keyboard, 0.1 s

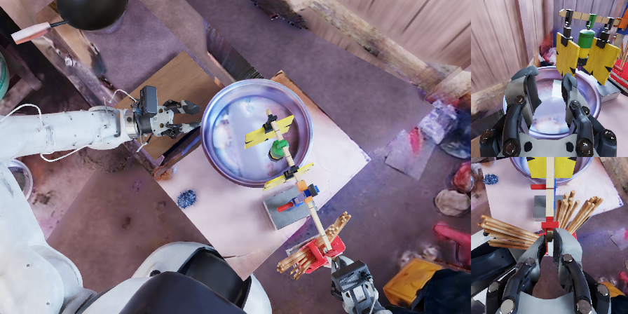R 234 914 -40, -34 58 74, 91 0 42, 9. L -99 914 318, 99 -9 10, 10 0 -100, 29. Camera 1176, 0 97 23, 100 0 0

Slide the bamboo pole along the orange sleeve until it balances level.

R> a2 r1 w2 x9
